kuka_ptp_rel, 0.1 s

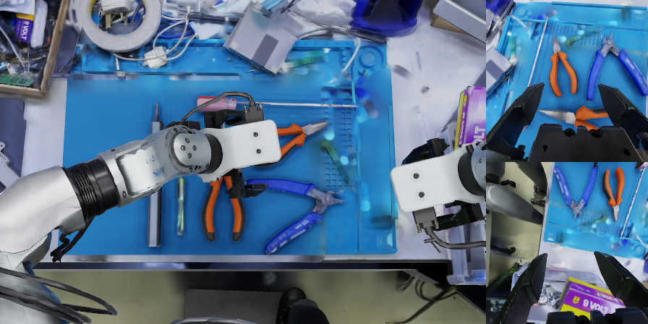R joints -70 -86 60 7 25 -7 83, 254 -221 112, -8 32 -94, 97 24 -1, 67. L joints -91 44 -90 5 -67 28 -18, 308 -26 42, 17 -61 -77, -98 -18 -7, 81. Camera 141 5 847, 19 -1 -98, 4 -100 2

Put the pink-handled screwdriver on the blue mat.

R: GRIP(68.1)
L: PTP_REL {A1 -0.36, A2 0.12, A3 -0.73, A4 4.20, A5 2.61, A6 -2.72, A7 -4.37}
L: GRIP(81.8)
